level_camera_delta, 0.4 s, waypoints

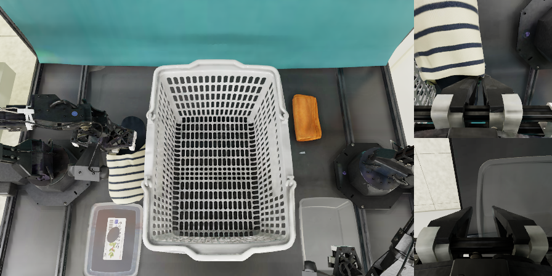R 331 890 -39, 0 99 13, 1 -13 99, 29. L -255 816 280, -1 100 0, -100 -1 8, 2. Camera 953, 0 94 35, 100 0 0

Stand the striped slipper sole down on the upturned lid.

R501456504500500500501 L505496501500500499498
